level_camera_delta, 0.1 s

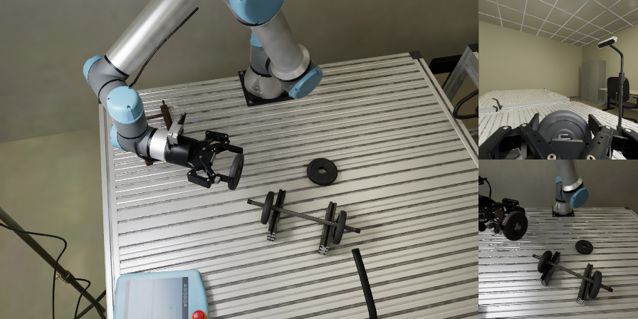R -7 887 559, 95 1 -30, -30 0 -95, 85. Camera 1126, 0 84 55, 100 0 0

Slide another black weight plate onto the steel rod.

R501616501500500499490
